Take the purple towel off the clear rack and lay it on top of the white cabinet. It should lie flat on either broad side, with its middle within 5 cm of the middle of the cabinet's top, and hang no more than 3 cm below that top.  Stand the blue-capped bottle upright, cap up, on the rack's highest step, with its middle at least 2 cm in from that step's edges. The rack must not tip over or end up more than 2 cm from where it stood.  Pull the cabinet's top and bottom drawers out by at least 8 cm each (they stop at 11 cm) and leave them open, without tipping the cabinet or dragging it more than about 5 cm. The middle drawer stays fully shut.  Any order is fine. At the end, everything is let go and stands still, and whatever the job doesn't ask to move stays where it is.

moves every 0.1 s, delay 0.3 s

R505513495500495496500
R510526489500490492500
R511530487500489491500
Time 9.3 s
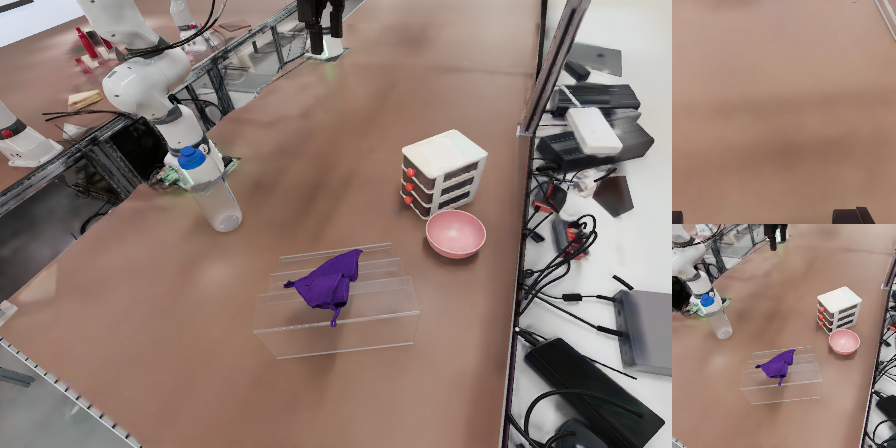C549 R489556412493600501456498410064e382493449

R509536485501487489500
R509537485501485487500
R506531488501486487500
R506532488501486487500
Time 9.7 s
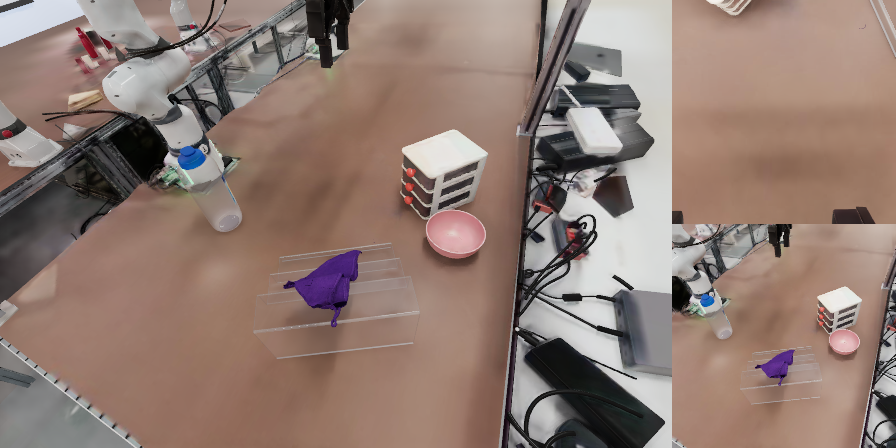C549 R493563409498600500463499407064e382493449

R507532488501485486500
R506528490501486487500
R506531488501486487500
R508533487501485486500
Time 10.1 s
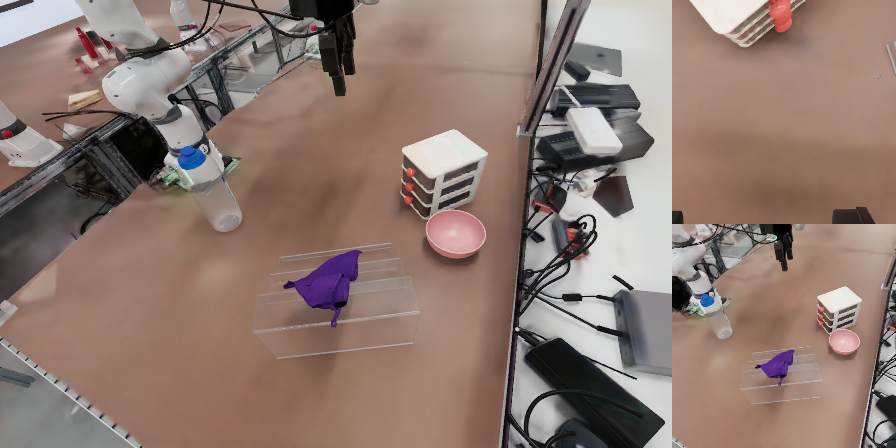C549 R497574404509600501476503403064e380493448

R507528488501486487500
R509531486500486487491
R512534485500485486491
R513531486500486488492
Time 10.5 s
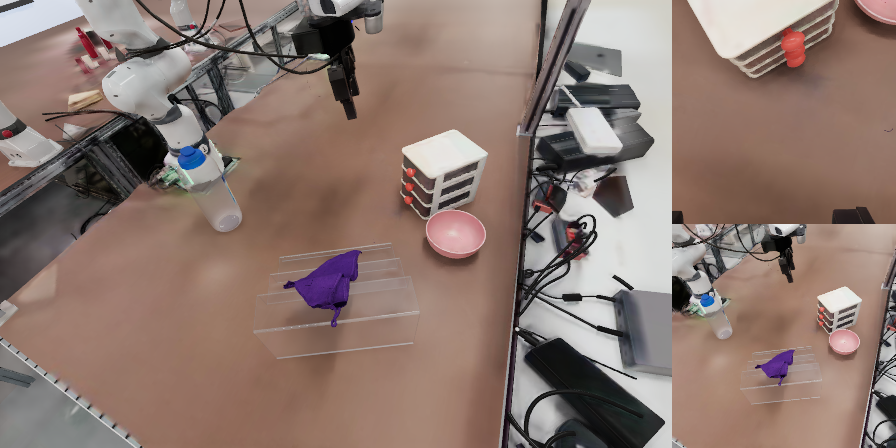C549 R500584400520598504490506401064e380493448

R514534484500486488500
R516536482499485487500
R515531483499487488500
R515534481499486487500
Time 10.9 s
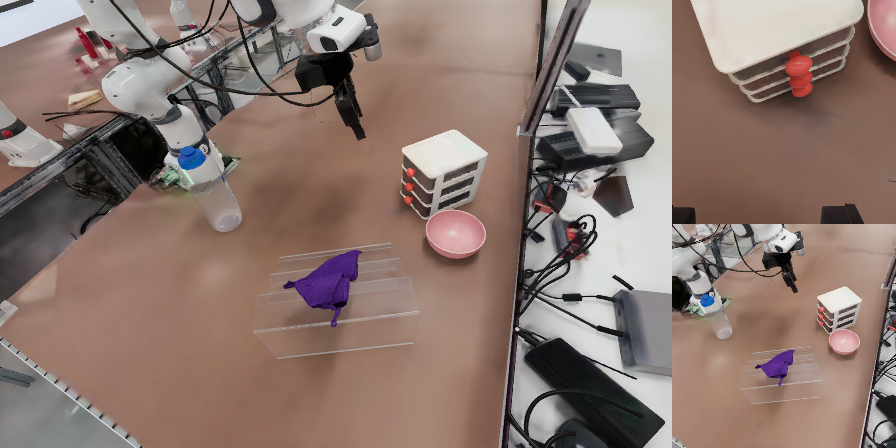C549 R503594397531595508505507400055e382494446

R515533481499486488500
R515531481499487488500
R512521485498491491500
R513516487498492492495
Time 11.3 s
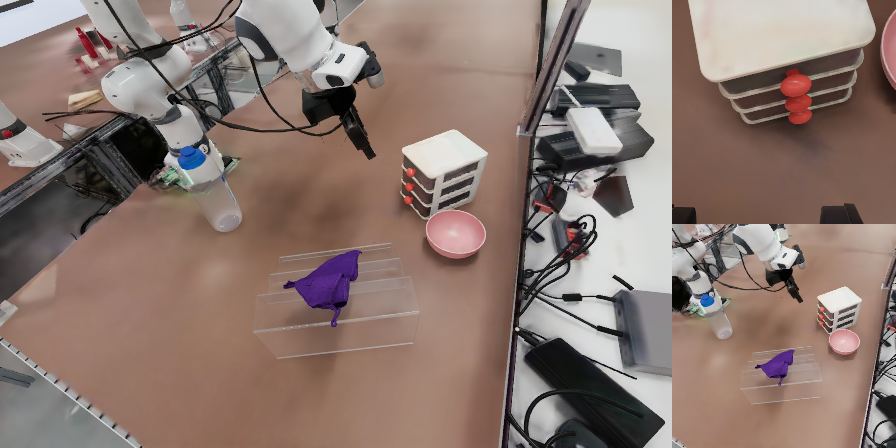C549 R507605393540591514519507402054e387495443

R514511489498493492495
R515509490499493492500
R515509489499494493500
R514509489499495494500
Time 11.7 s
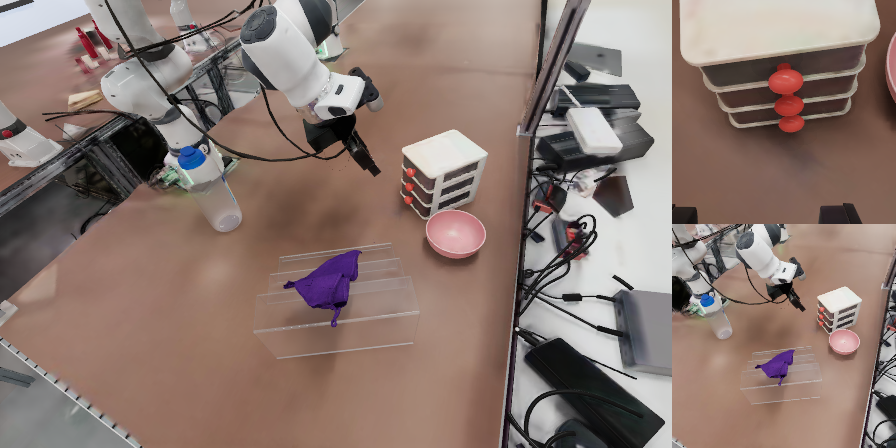C549 R508613390545588518529505404051e392498439

R514507489499495494500
R513506490499496494500
R513506490499496494500
R512505491499496495500
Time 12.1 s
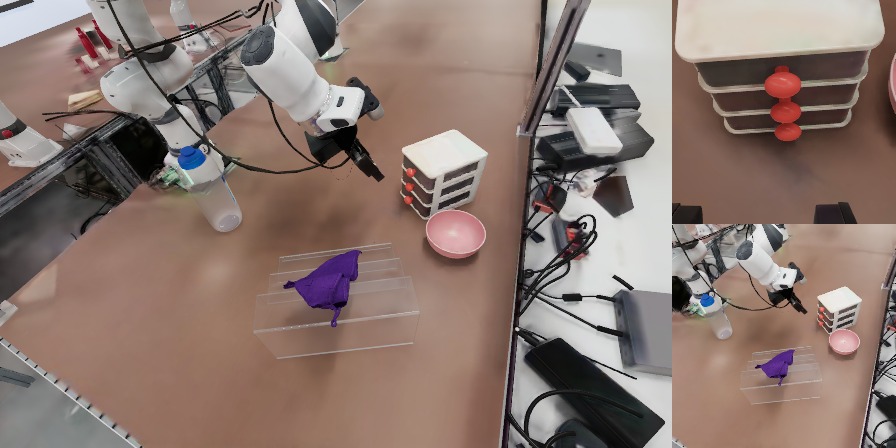C549 R509617389548585521535503406049e394499437

R511503492499497496500
R511500493499498497500
R510498495499499497500
R509496495500499497500
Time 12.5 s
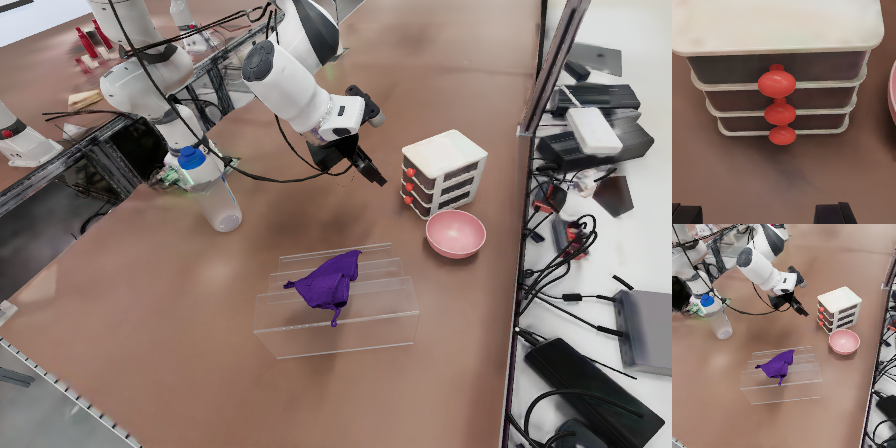C549 R510619387550584522538502408049e396501435

R508496496500499497500
R508497495500500497500
R507498496
R505499497
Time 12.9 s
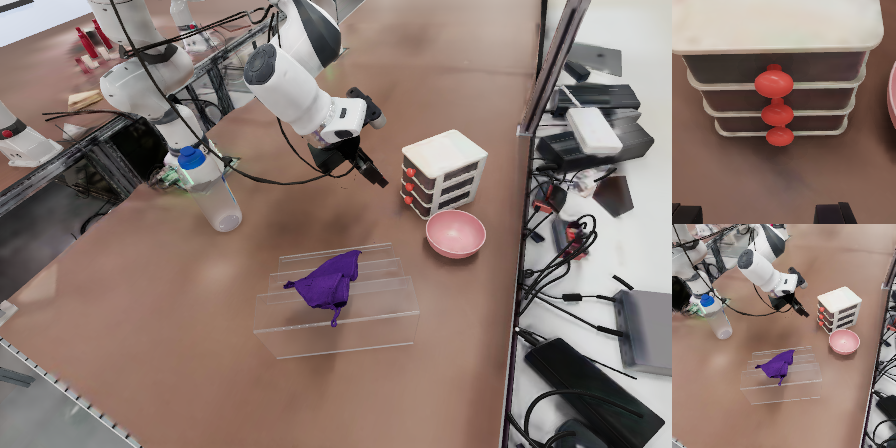C549 R511620387550584522539501408049e397501434

R503500499
hold
hold
hold
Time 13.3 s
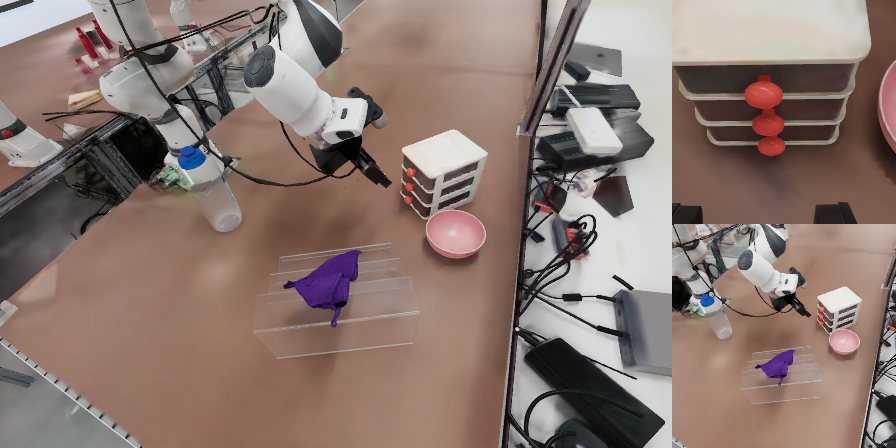C549 R513619386552583522539501408049e398502434

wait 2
R505513502
R510527505
R514536507
R517544507
R520546507
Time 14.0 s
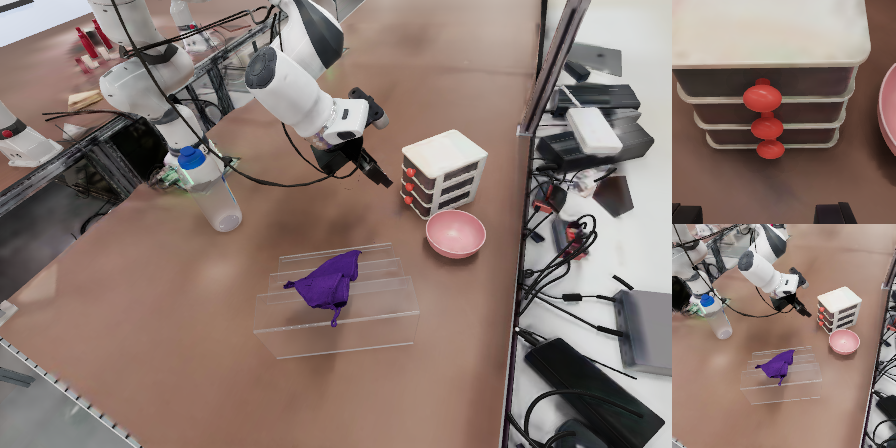C549 R514620386552582522539501408049e399502433

R520543505
R522542506499499500500
R523541505
R520533504
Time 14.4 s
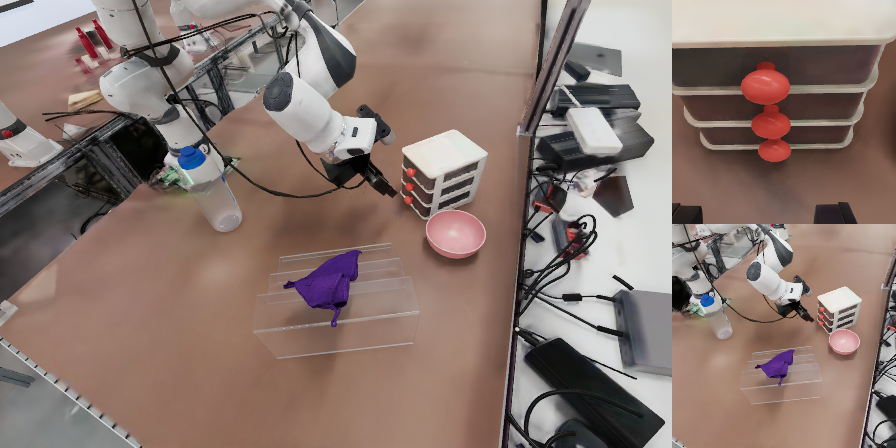C549 R517632389552582523539501408049e405507430

R520528504
R519524504
R516516503
R515513503
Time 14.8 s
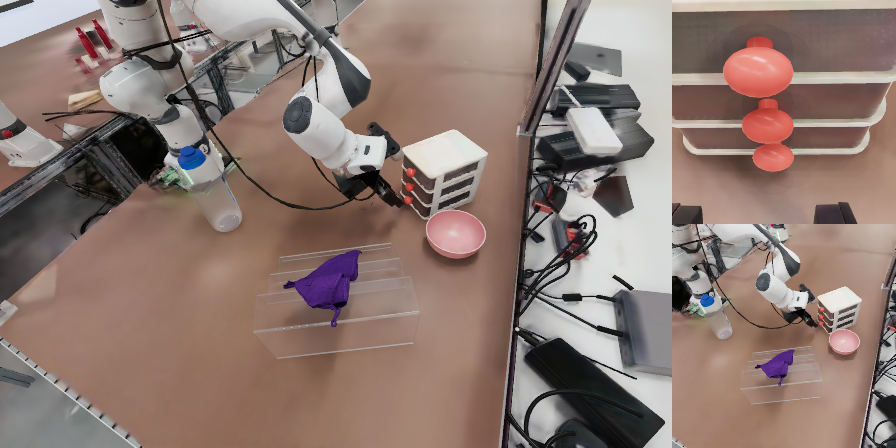C549 R522644391551583523539501408049e412513427

R515511503
R514510503
R511507502
R510507502
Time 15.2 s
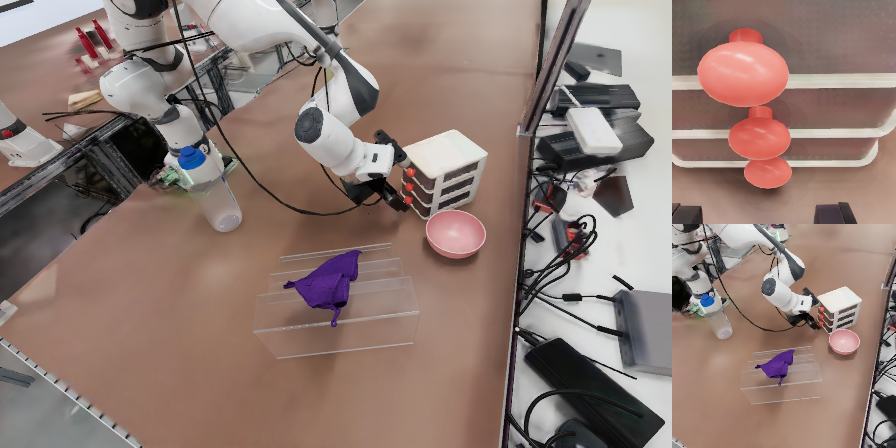C549 R526649393552582523539501408049e416518425

R509506502
R510506503
R510507504
R511507504
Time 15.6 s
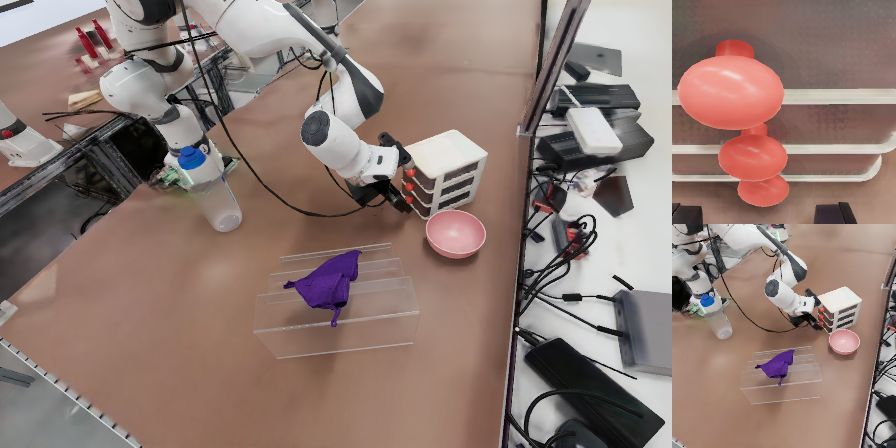C549 R528651393552582523540501408049e418520425

R509505503
R507504502
R504502501
R503501500
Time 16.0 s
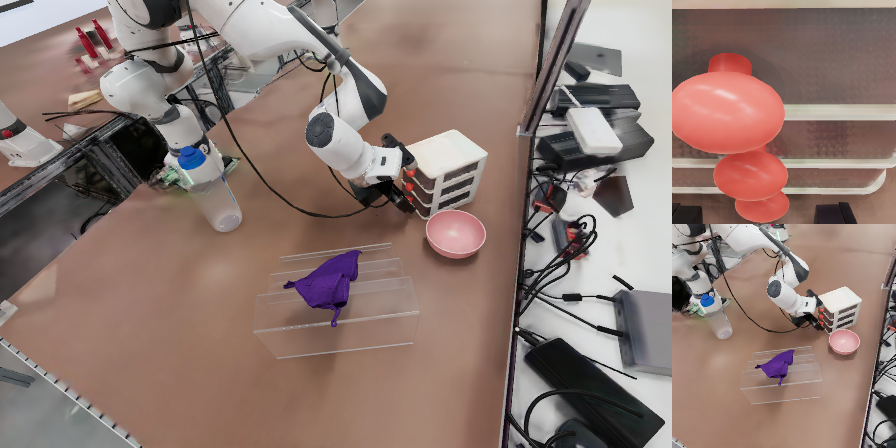C549 R530653394552582523540501408049e419522425

R503500500
R503500500
R502500501
hold
hold
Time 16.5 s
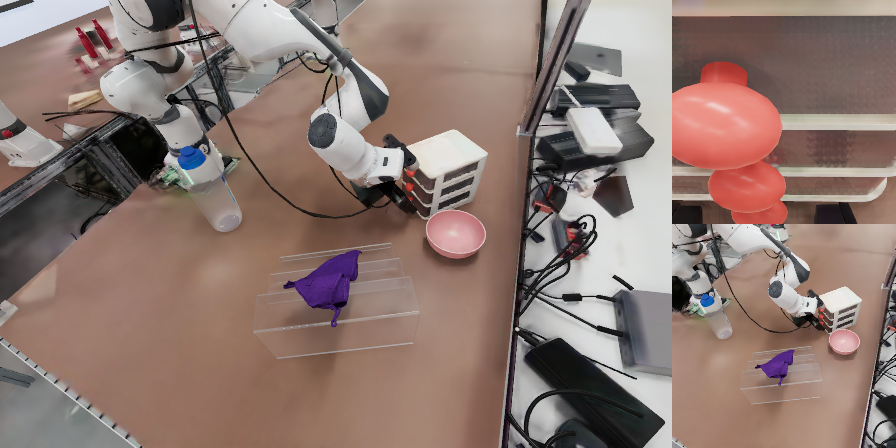C549 R531653394552582523540500408049e420522425

hold
R499501498
R499500498
hold
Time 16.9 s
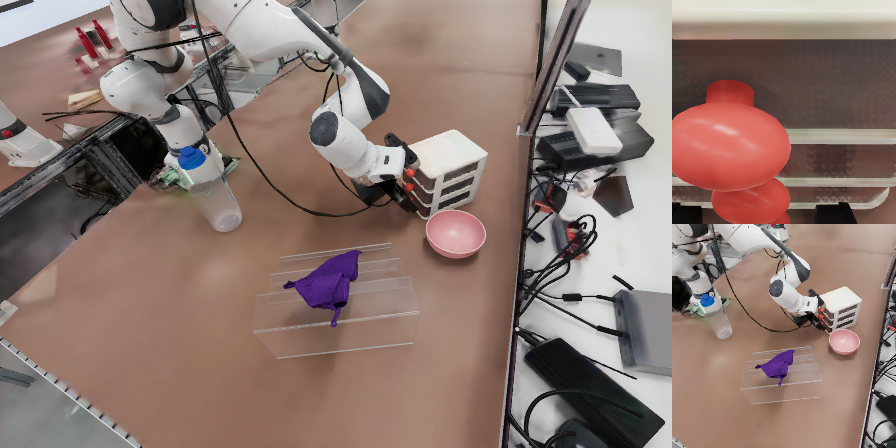C549 R532653395552582523540500408049e421522425

hold
hold
hold
R500500501500500500460
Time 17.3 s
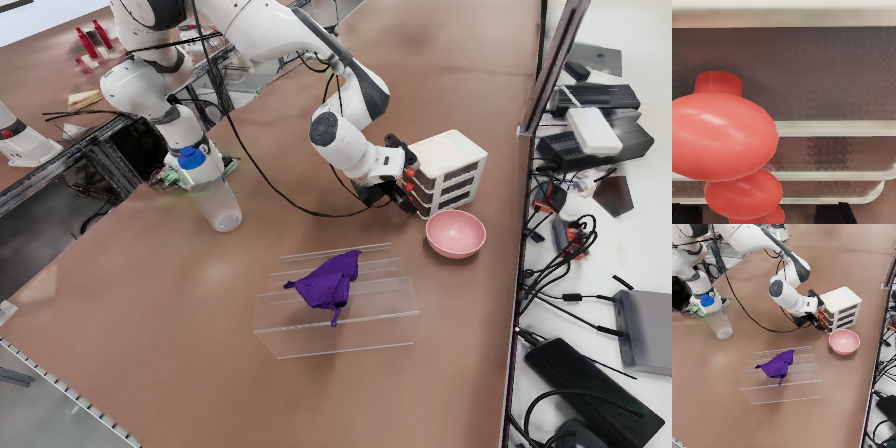C549 R532653394552583522539500408049e421523425

R500500501500500500460
R500500501500500500460
R499500500500500500460
R499500500500500500468
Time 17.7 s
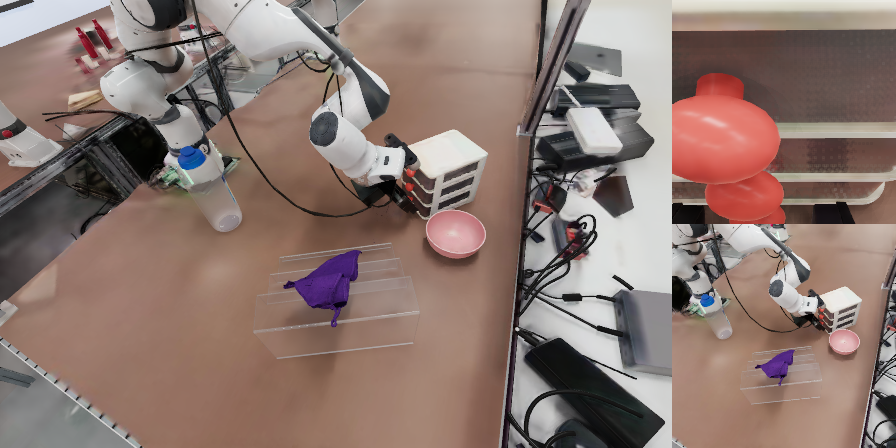C549 R532653394552583522539500408044e421523425

R499500500500500500475
R499500500500500500480
R499500500500500500480
R499500500500500500480
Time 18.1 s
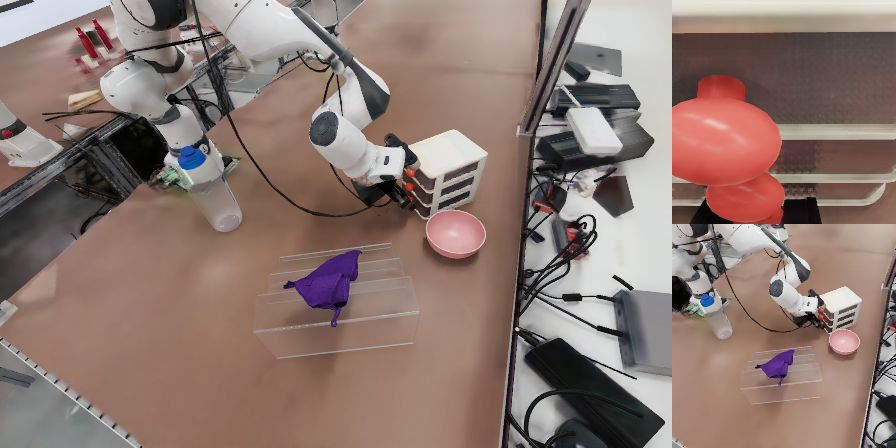C549 R532653395552583522539500408020e421522425

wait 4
R488500495
R476500490
R465500485
R455500481
R461500486
R462499489
R465499493
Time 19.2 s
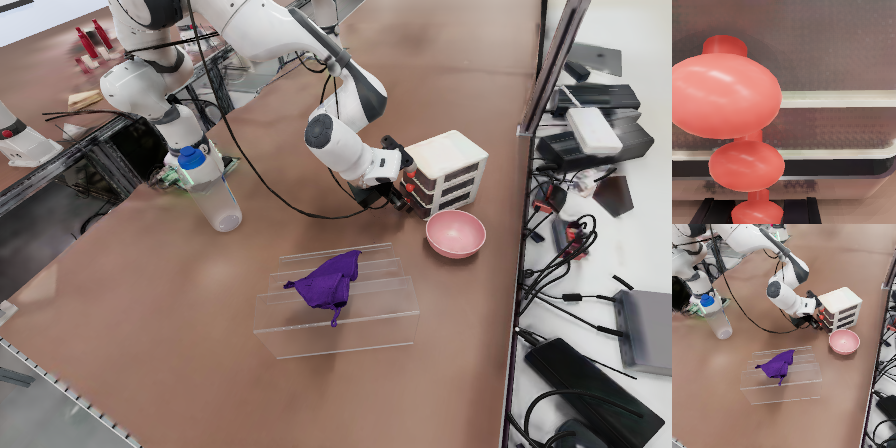C549 R529653392552583522538500408020e419521424

R467499495
R473499498
R475499498
R478499499
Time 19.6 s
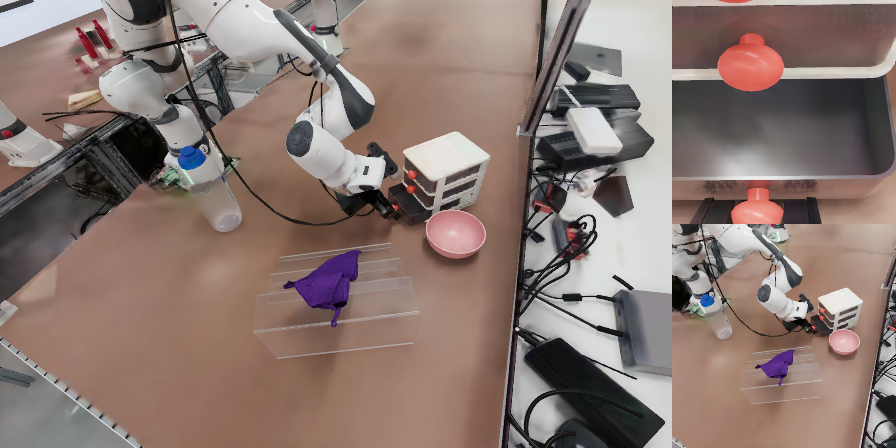C549 R520653387552583521538500407020e415519423

R479499500
R479499500
R480499500
R480499500
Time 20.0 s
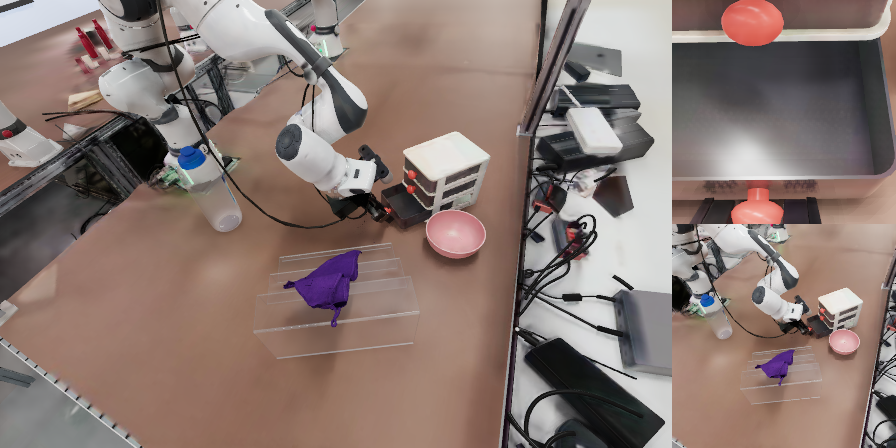C549 R516653385552583521538500407020e413517422

R480499500
R482499501
R485499502
R488499503
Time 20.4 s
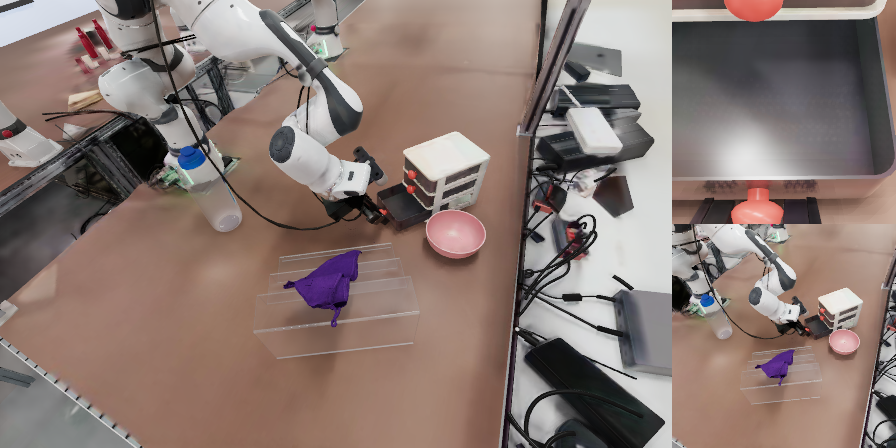C549 R512653384552583521538500407020e412516422

R490499504
R491499504
R491499505
R494499506
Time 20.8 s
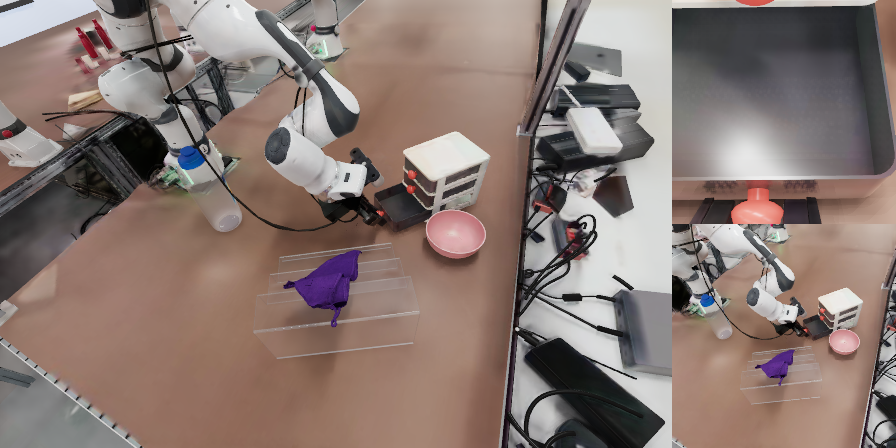C549 R511653383552583521538500407020e411515421

R497499507
R499499507
R501499507
R502499504
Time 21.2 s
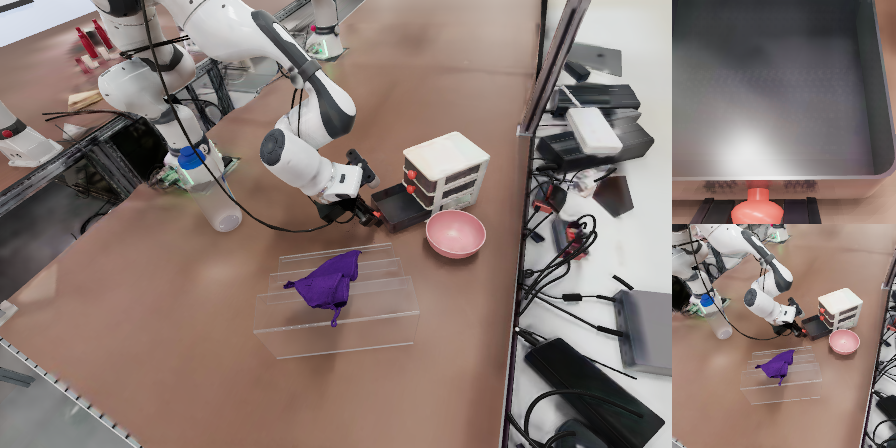C549 R508653383552583521538500407020e410515421

R502498503
R502499501
R502499501
R502499500
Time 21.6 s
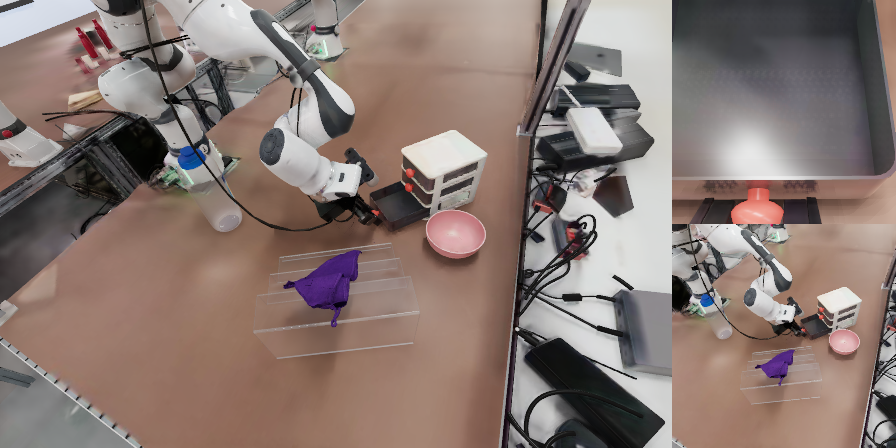C549 R508653384552583522539500408020e410514421

R502499500
R502499499
R502499499
R502499499500500500522
R502499499500500500522
R502499499500500500522
R501499496499501500515
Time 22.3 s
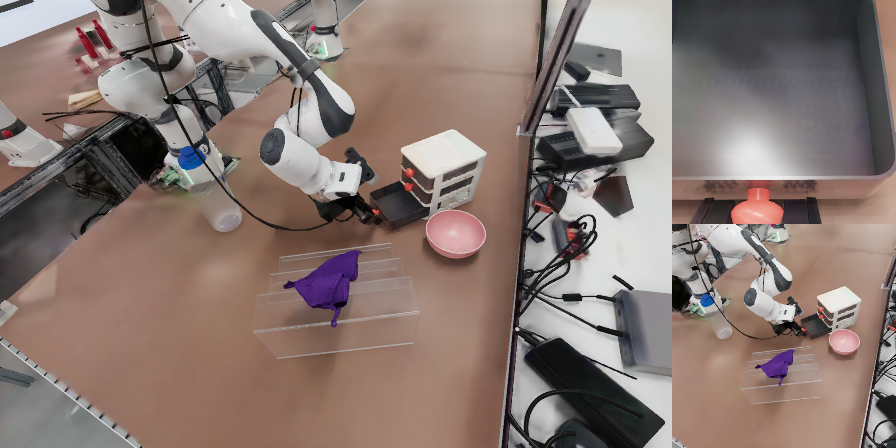C549 R508653385552583522540500408020e410514421

R501499495499501500508
R501499495
R501499495
R501499495
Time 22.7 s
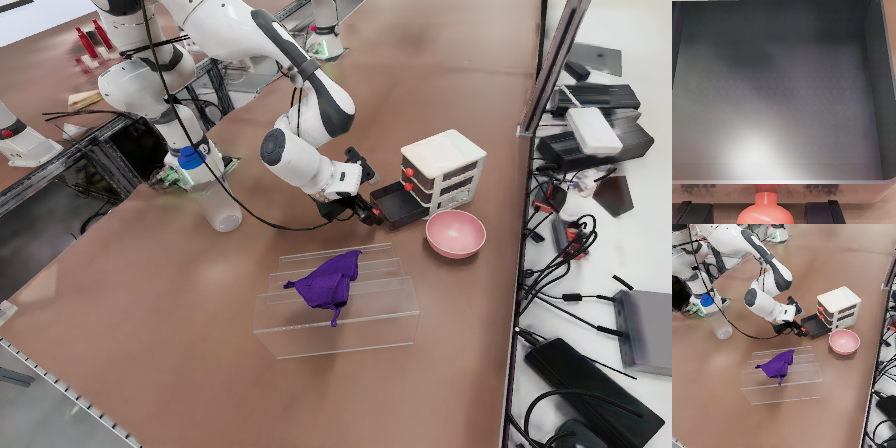C549 R508653386552582523540501408041e410514421

R500500495
R500500496
R500501497
R500501498
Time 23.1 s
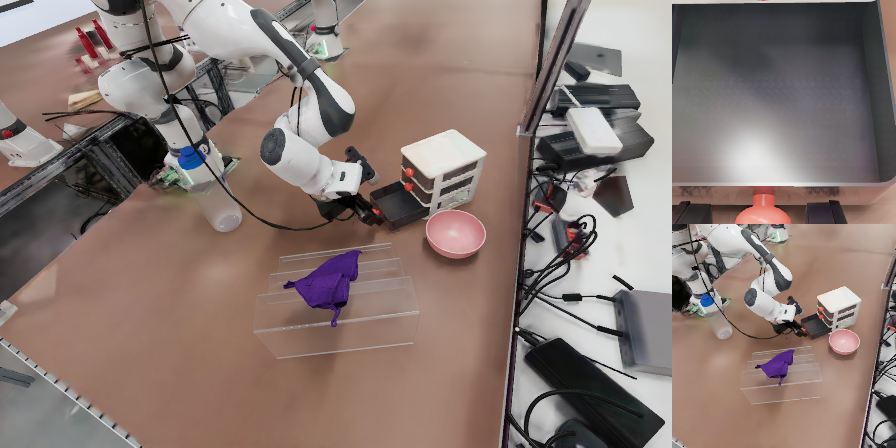C549 R508653385552582523540500408041e410514421

hold
R492480496499500502500
R485458493498500504500
R490437497498500506500
